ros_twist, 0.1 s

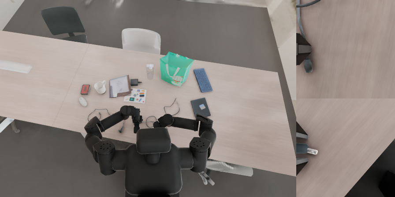R 224 -61 12, -1 -1 -100, -46 89 0, 33. L 328 106 18, 0 0 -100, 1 100 0, 0. Camera -45 13 1342, 42 0 -91, -3 -100 -1

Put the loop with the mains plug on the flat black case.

right_twist: {linear: {x: 0.012, y: 0.007, z: 0.016}, angular: {x: 0.02, y: -0.03, z: 0.00}}
right_gripper: {position: 0.033}
left_twist: {linear: {x: 0.000, y: 0.000, z: 0.000}, angular: {x: 0.00, y: 0.00, z: 0.00}}
left_gripper: {position: 0.000}
